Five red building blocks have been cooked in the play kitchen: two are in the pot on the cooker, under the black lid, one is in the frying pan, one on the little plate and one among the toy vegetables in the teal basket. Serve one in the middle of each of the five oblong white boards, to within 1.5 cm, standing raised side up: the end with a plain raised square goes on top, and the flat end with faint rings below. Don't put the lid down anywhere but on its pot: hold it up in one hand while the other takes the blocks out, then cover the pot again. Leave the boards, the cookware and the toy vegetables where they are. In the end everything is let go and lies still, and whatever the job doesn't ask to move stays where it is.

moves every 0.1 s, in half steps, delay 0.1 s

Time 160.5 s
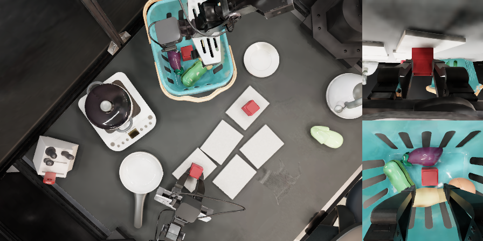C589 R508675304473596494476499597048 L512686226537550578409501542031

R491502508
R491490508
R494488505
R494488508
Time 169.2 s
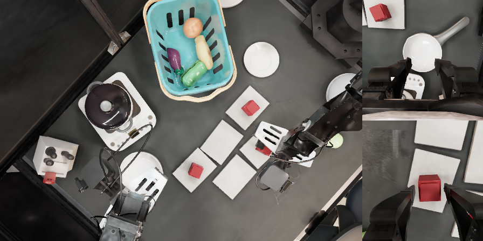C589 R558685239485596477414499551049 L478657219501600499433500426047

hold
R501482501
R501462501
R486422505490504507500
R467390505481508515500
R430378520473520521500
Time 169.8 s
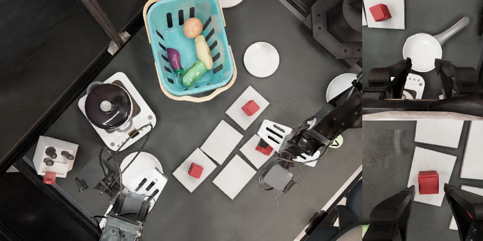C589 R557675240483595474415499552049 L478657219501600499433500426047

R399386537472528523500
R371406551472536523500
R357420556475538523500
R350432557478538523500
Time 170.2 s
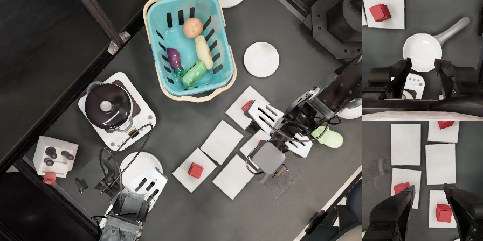C589 R537660248465587465426498567049 L478657219501600499433500426047

R346438556479538522500
R341448557481536520500
R343462559485534519500
R341468560486532521500
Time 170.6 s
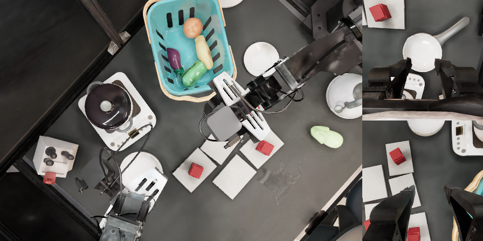C589 R511652258447578466443498582049 L478657219501600499433500426047

R341470557486530521500
R340476556486528521500
R338480557488526522500
R348496546489522518500
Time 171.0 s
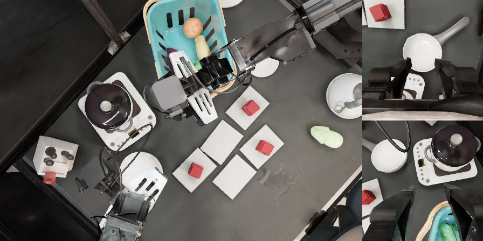C589 R483649267433568470458498591049 L478657219501600499433500426047

R356506538492518515500
R389522511495512510500
R414528489497506506500
R440516473
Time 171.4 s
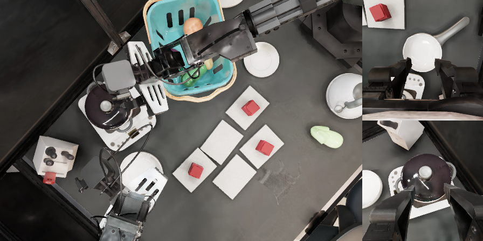C589 R463655271428564475466499594049 L478657219501600499433500426047

R456502472
R477492480
R490488482
R496482487
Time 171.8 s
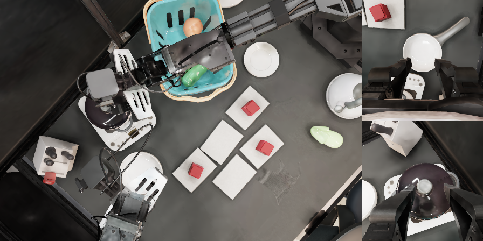C589 R458657269427564475466499594049 L478657219501600499433500426047

R498482489
R498482489
R499484487
R500486492
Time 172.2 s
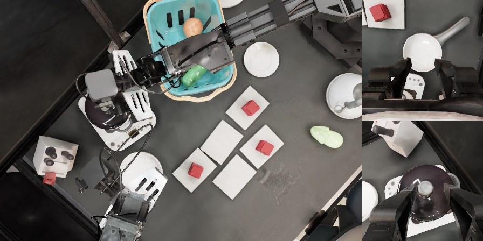C589 R457656268427564475466499594049 L478657219501600499433500426047

R500490494
R499490499
R500492500
R500496500
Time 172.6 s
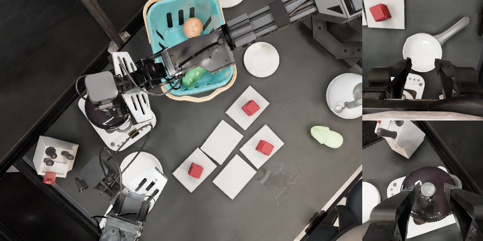C589 R457656268427563474466499594049 L478657219501600499433500426047

R500496500
R500496500
R500496500
R500496500
R500496500
R500496500
R500496500
R500496500
R500496500
R494508497
R489522494
R488534492
R489554491
R493554495
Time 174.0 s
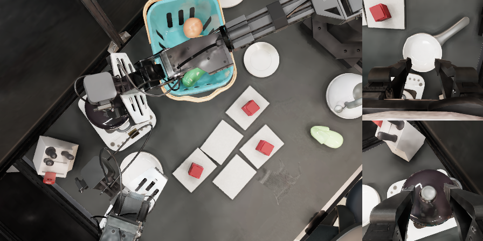C589 R455657267426562474466499594049 L478657219501600499433500426047

R496548496
R497536500
R500534500
R501528501
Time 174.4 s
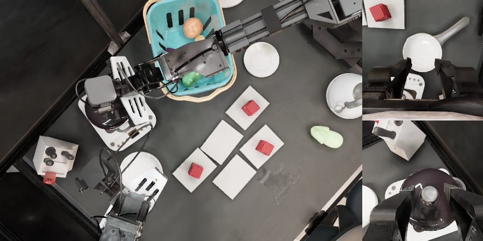C589 R455660266426561474466499594049 L478657219501600499433500426047

R501530501
R501528501
R501528501
R501522501
R501516501
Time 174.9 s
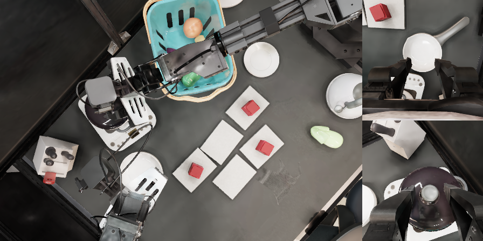C589 R455662266426562474466499594049 L478657219501600499433500426047

R501508501
R501504501
hold
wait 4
R500504500500500500460
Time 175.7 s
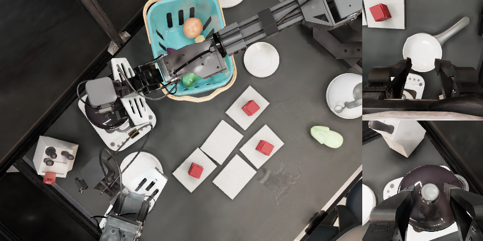C589 R455663266427563474466499594049 L478657219501600499433500426047

R500506500500500500460
R500504500500500500465
R501502499500500500476
R501502499500500500476
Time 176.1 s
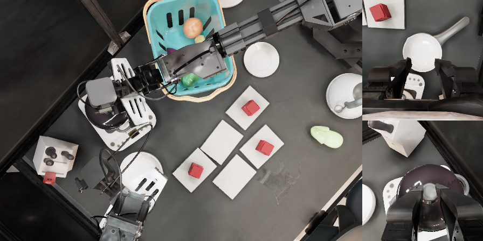C589 R455663266427563474466499594025 L478657219501600499433500426047

R501502499500500500476
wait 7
R501486501
R500468500
R509452510
R516436518
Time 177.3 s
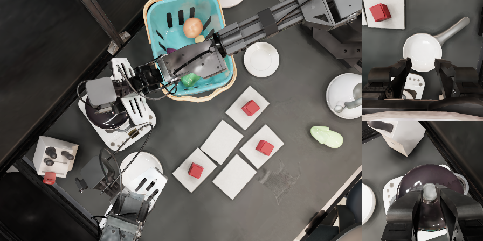C589 R456663267428565475466499594025 L478657219501600499433500426047

R535426539498504504490
R548422553498506504490
R568420579498510504490
R583422601498514504490
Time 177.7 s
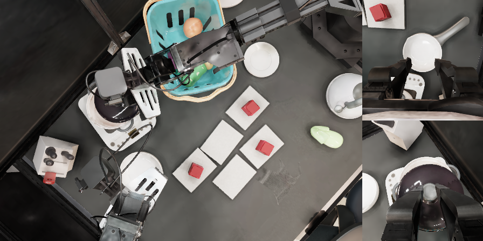C589 R465655273429566476468499595025 L478657219501600499433500426047

R592428608497516506490
R595434611498516507490
R598444608498516507490
R599448604497516508490
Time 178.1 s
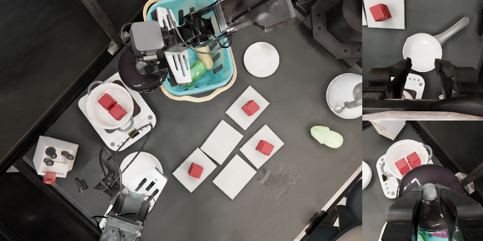C589 R483646292426565482476499597025 L478657219501600499433500426047

R587462597498516507490
R575472586498516507490
R553492562500512503490
R537508547500510500490
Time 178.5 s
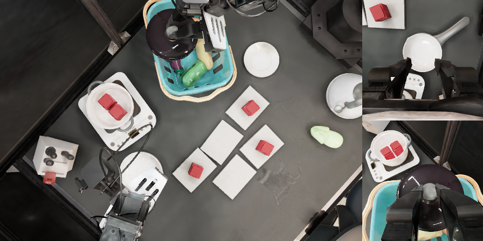C589 R498642306423563488485499599025 L478657219501600499433500426047

R518510526500506500490
R505500514
R497496508
R495496507
